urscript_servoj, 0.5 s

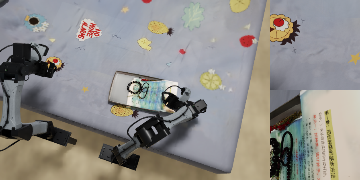R joints -41 121 87 -58 -53 -31, 379 -352 93, 51 62 -59, 3 -70 -71, 78. L joints 13 77 99 -84 6 10, 278 243 316, 47 0 -88, 1 -100 1, 98. Camera -4 -291 1366, 27 9 -96, 31 -95 0
servoj([-0.7217, 2.1087, 1.5152, -1.0143, -0.9313, -0.5348]) # right
rq_move(53) # right
servoj([0.2254, 1.3507, 1.7239, -1.4613, 0.1117, 0.1829]) # left
rq_move(0) # left

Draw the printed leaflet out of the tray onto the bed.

servoj([-0.7182, 2.0794, 1.5332, -1.0259, -0.9331, -0.5290]) # right
